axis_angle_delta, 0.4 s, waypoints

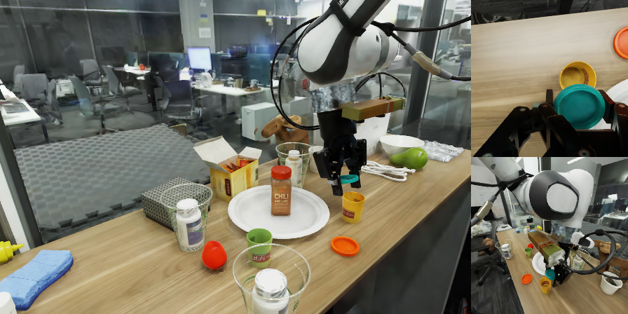R 513 -142 65, -28 7 -96, 26 97 -1, 50. Camera 298 433 368, 64 -68 -37, -74 -67 -4

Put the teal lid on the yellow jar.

position: -0.1 0.6 -1.9; rotation: 0.00 -0.97 -0.23 2.2; gripper: 1.0
